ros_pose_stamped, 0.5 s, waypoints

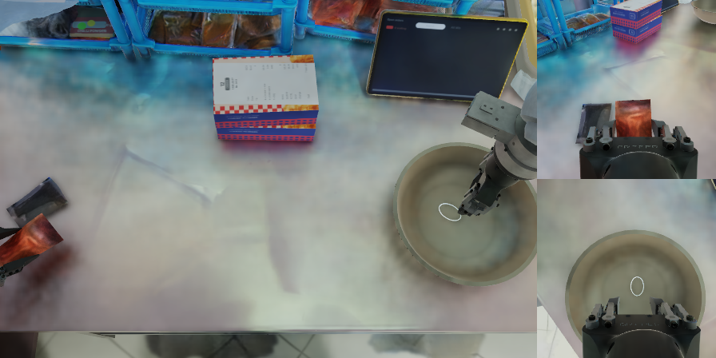R 409 -335 101, 0 0 -100, 85 -53 0, 46. L 347 379 58, 49 -62 -61, -79 -62 0, 54. Camera 157 -1 872, 35 -2 -94, -1 -100 2
right_pose: {position: {x: 0.4092, y: -0.3347, z: 0.1005}, orientation: {x: -0.873, y: -0.487, z: 0.003, w: 0.000}}
right_gripper: {position: 0.0455}
left_pose: {position: {x: 0.3474, y: 0.3795, z: 0.0577}, orientation: {x: 0.807, y: -0.394, z: 0.397, w: 0.192}}
left_gripper: {position: 0.0539}

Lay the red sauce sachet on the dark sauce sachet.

right_pose: {position: {x: 0.4134, y: -0.3390, z: 0.0500}, orientation: {x: -0.873, y: -0.488, z: 0.003, w: -0.001}}
right_gripper: {position: 0.0449}
left_pose: {position: {x: 0.4029, y: 0.3909, z: 0.0449}, orientation: {x: 0.807, y: -0.394, z: 0.397, w: 0.190}}
left_gripper: {position: 0.0432}
